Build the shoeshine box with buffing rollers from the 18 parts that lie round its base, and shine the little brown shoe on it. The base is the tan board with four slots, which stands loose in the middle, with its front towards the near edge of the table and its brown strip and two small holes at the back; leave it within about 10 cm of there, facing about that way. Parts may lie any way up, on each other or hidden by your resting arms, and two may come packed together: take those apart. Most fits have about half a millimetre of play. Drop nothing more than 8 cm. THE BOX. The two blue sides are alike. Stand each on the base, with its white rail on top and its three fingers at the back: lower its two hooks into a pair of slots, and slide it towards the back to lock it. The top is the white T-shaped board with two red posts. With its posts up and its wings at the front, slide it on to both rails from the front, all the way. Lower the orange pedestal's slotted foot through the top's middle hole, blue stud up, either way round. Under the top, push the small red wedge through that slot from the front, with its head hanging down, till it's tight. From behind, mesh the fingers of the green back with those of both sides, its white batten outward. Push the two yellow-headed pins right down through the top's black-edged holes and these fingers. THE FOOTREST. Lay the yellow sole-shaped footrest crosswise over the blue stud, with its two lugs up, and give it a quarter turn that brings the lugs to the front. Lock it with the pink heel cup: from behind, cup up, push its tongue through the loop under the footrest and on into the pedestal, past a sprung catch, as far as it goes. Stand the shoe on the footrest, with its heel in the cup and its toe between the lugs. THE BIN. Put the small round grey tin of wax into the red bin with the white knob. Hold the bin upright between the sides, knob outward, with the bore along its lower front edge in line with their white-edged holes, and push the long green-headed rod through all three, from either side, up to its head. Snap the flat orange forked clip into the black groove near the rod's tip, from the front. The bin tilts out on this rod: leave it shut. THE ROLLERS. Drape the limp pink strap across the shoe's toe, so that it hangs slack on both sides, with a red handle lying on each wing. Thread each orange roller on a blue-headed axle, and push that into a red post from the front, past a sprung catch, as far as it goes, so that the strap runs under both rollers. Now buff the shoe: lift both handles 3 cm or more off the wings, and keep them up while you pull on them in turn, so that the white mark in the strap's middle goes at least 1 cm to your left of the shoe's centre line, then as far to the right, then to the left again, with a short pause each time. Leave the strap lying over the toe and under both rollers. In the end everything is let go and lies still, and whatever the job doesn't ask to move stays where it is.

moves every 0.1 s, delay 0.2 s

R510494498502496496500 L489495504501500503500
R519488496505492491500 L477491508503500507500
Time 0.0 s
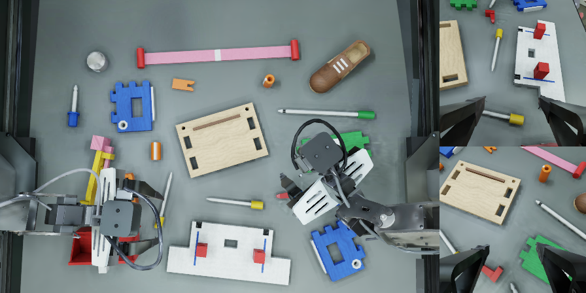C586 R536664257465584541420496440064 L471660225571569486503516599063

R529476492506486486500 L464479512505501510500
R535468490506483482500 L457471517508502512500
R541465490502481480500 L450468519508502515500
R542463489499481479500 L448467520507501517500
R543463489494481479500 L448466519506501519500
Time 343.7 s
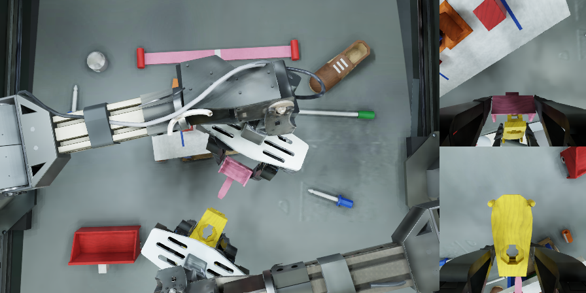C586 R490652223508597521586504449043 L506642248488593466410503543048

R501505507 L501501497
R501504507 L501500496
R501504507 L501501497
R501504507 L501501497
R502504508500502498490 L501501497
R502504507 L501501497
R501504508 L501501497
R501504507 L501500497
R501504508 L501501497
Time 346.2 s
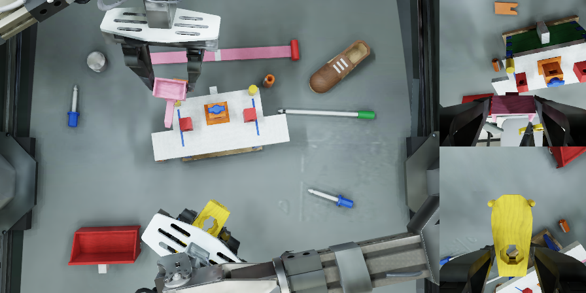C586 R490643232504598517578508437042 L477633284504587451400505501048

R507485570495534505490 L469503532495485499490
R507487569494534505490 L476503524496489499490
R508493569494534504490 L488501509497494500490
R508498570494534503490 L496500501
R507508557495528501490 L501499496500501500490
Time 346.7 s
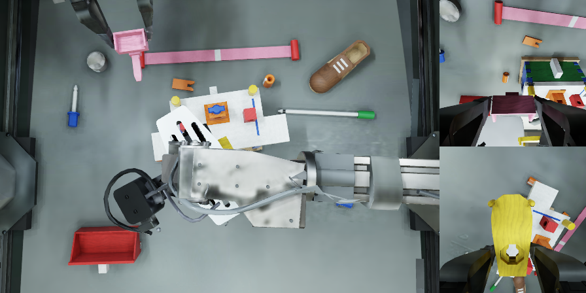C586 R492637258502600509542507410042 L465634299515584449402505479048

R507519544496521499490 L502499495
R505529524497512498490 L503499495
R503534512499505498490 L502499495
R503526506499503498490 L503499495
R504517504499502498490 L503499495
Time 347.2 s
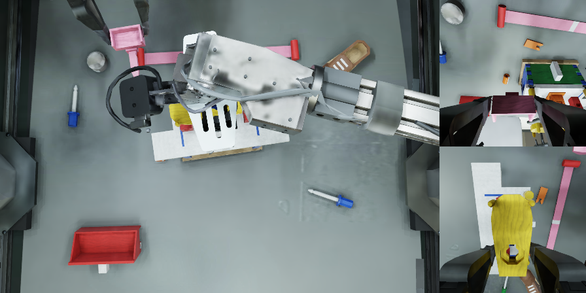C586 R495640278501600503511503401042 L464634300516584449403505477048

R503508501 L503499495
R501502499500500499490 L503499495
L503499495
R501502501 L503499495
R501502502 L503499495
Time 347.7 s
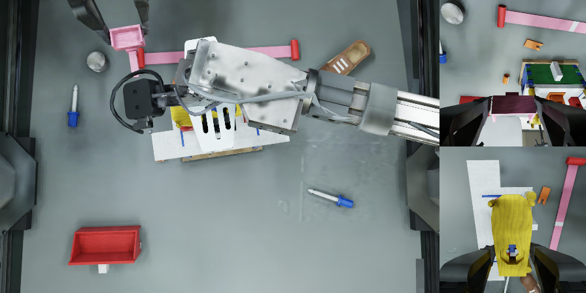C586 R495643277501600502511502401042 L464634300516584449403505477048

R501502504 L503499495
R501502504 L503499496
R502503504 L502499496
R502502504 L502499497
R501502504 L502499497
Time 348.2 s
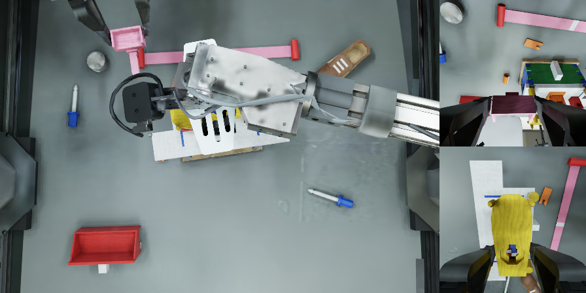C586 R495643277501600502512502401042 L464634300516584449403505478047

R502503504 L502499497
R501502504 L502499497
R501502504 L502499497
R502503503 L502499497
R501503504 L502499497
R501502504 L502499497
R502503504 L502499498
R501502504 L501499497
R502503504 L501499497
R502503503 L501499498
R501502504 L501499498
R502503504 L501499498
R502502504 L501499498
R502503504 L501499498
R501502504
R501502504 L501500498
R501502504
R501502504
R501505504500502500490 L501499498
R501507505
R502509505499503500490
R503510505499503499490
R503510503499503499490
R504510504
R504510505
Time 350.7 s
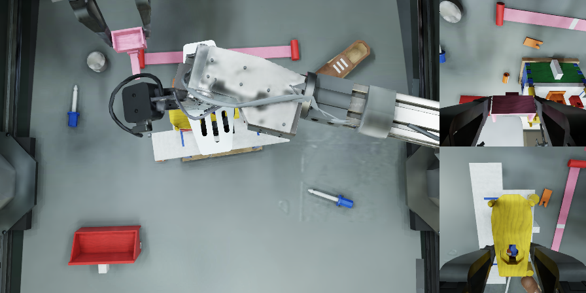C586 R494644277500600502511502401042 L465634299516584449402505478047

R504506505
R504504505499502500490
R504504503
R504503501
R504503501
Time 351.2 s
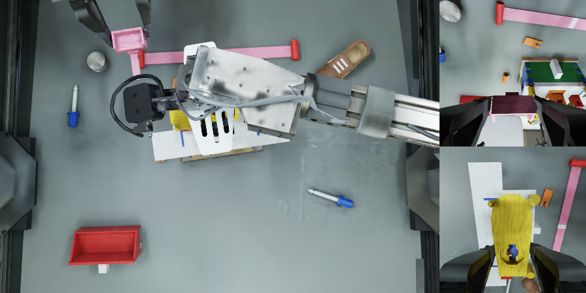C586 R494645276500600502511502401042 L465634299516584449402505478047

R502504501500501499490
R501507502
R501508502
R500507502
R500508502
R501507504
R502508507
R501507507
R502505506
R503504506
R504504506
R503505505
R503507503
R503508502
R503508502
R503511502
R503511502
R503509502
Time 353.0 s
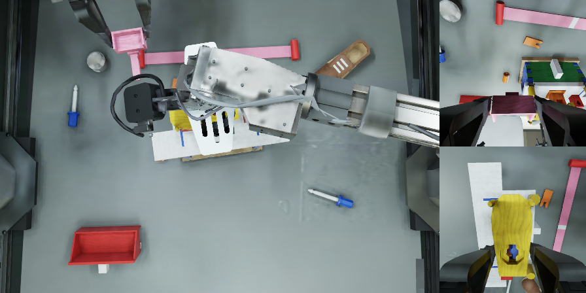C586 R494645276499600502510502401042 L465634299516584449402505479047

R503510502
R503510502
R503509502
R503510502
R503509502
R503510502
R504507503
R504503503500500497490
R504495503
R504488503500500499490
R501488503
R500492503
R499497502
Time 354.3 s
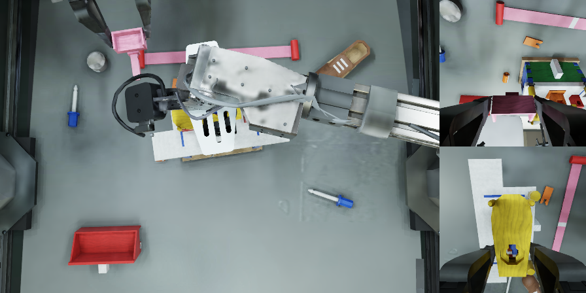C586 R495644276501600502511502401042 L465634299516584449402505479047

R499501501500501500490
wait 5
R500501503499500501490
R500501505499501503490
R501502504
R503503503
R503501501
R503500498
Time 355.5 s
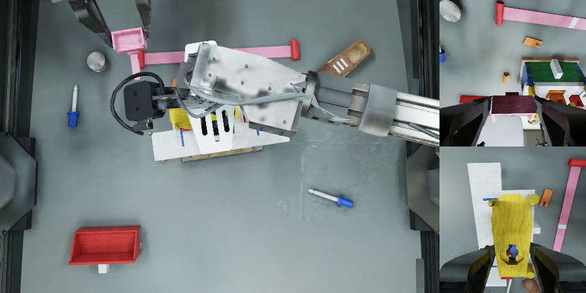C586 R494645277499600501510501400042 L465634299516584449402505479047

R501502497
R501503499
R501504500500500499490
R500504500
R501505500
R502505503
R503507504
R504506504499500498490
R504505503499500499490
R504502504
R504500504500500500490
R504500504
R504500503
R505500503
R504502502
R504505501
R503507501
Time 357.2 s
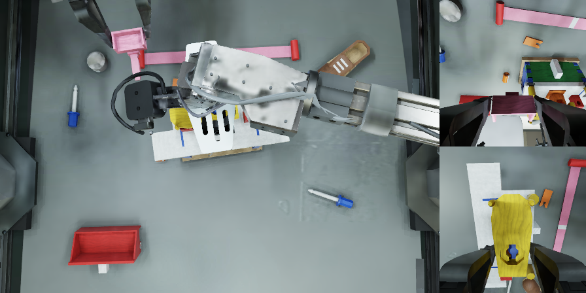C586 R494646277499600501510501400042 L465634299516584449402505479047

R503509499500500498490
R503511500
R503511500
R503512500
R503514500
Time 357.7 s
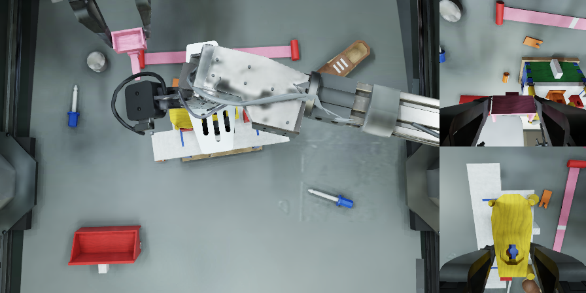C586 R494646277498600502510502400042 L465634299516584449402505479047

R503514500499499497490
R500500500500500500490
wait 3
R501499501
R502495502500500499490
R503493502
R502494502
R501496501
R500496501
R500497502
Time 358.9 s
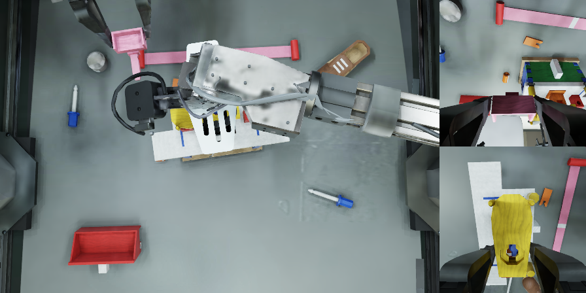C586 R495645277499600502510502400042 L465634299516584449402505479047

R499496502
R500497501
R501498502
R500498502
R501498501
hold
R500498501
R501498501
hold
R500498501
R501498501
hold
hold
R500498501
R500498501
R500498501
hold
hold
R500498500
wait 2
R501499502
R503498504500500502490
R503498503
R504498503
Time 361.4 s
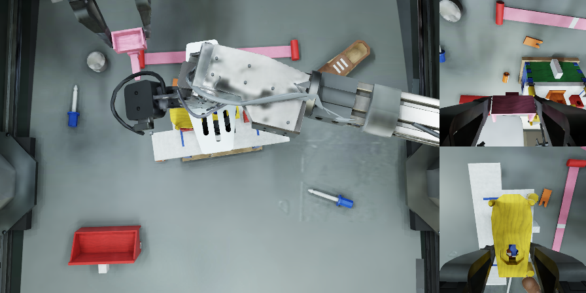C586 R494644277499600502510502400042 L465634299516584449402505479047

R502500501
R501502499
hold
hold
R502501499
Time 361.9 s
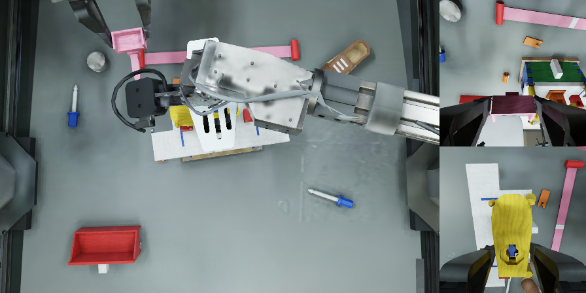C586 R494645278497600502510502400042 L465634299516584449402505479047

R502501499
hold
R502500499
hold
hold
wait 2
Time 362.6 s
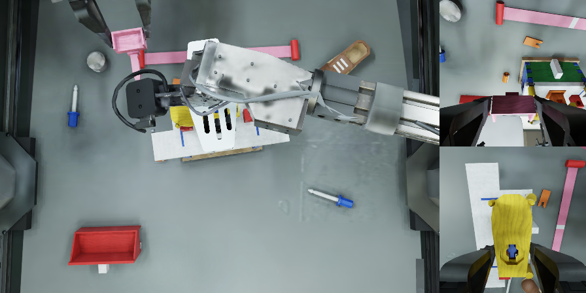C586 R494645277497600502510502400042 L465634299516584449402505479047

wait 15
R501501500
R501502499
R500502499
R500503500
R500504500
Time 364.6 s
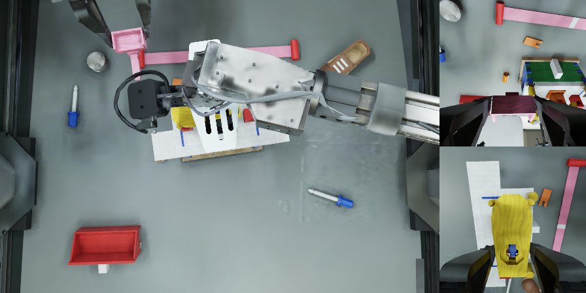C586 R495645277497600501510502400042 L465634299516584449402505479047

R500507499499500499490
R500508499
R500510499
R500511500
R500512500
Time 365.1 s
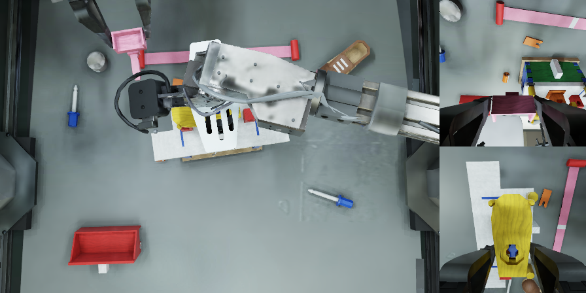C586 R495646277497600501510502400042 L465634299516584449402505479047

R500514500
R500513500
R500513500
R500500500500500500490
R500500500
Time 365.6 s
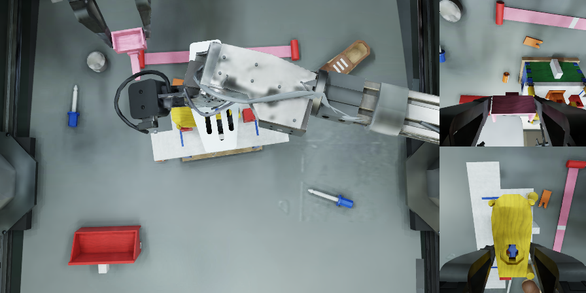C586 R494645277496600501510502400042 L465634299516584449402505479047

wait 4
R500502500
R499504500
R500506500
R500507500
R500508500
R500507500
R501509499
R500509500
R500509500
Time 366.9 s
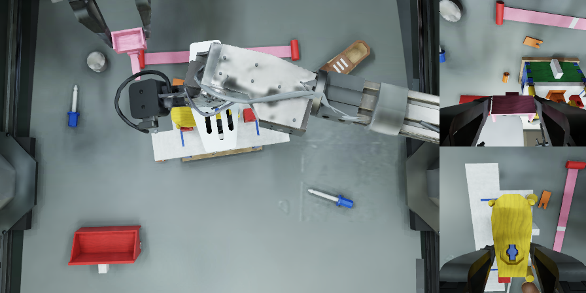C586 R494646277495600502510502400042 L465634299516584449402505479047

R500511500
R500511500
R500512500
R500512500
R501512500
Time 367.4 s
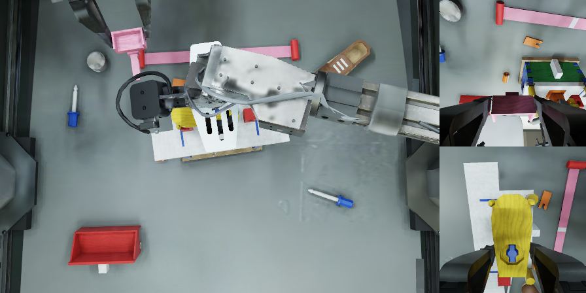C586 R494648277495600502510502400042 L465634299516584449402505479047

R499511500
R499510500
R500510500
R500510500
R499510499
R499510500
R499510500
R500511500
R500511500
R500510500
R500510500
R500510500
R499511500
R500511500
R499509500
R500509500
R500509501
R500508500
R501508501
R501508499
R501507500
R501507500
R501508499
R500507499
R500507498
R500507498
R500507498
R499507499
R499507499
R499507500
R498506500
R499506500
R499506501
R499506501
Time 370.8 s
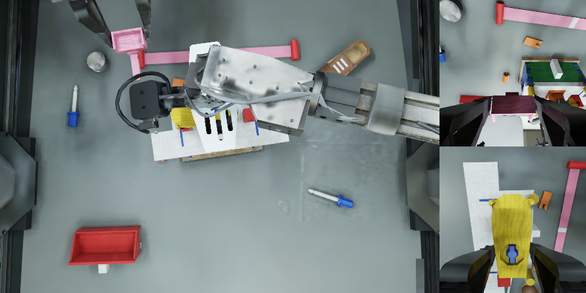C586 R494648277495600502510502400042 L465634299515584449402505479047

R500506501
R499506501
R500506502
R501505501
R501506501
R502506501
R502506501
R502505501
R502506501
R503505499
R503504500
R502505499
R502504498
R502504498
R502504498
R501504498
R501504498
R500504497
R500504497
R499503497
R499503498
R499503499
R498503499
R498504499
R498504500
R497504500
R498504500
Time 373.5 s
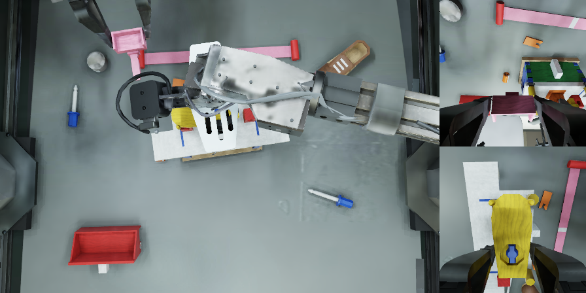C586 R494648277495600501510502401042 L465634299515584449402505479047

R498504500
R498505501
R498505501
R498504501
R499504502
R500504502
R500505501
R500505501
R501504501
R501504501
R502505501
R502505501
R502504500
R502504500
R503505500
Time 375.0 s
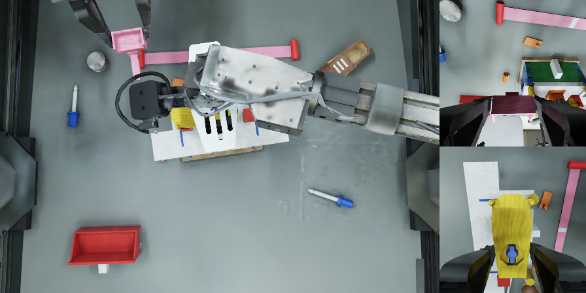C586 R494648277495600501510502401042 L465634299516584449402505479047

R503504499
R502504499
R502503498
R501503499
R501503498
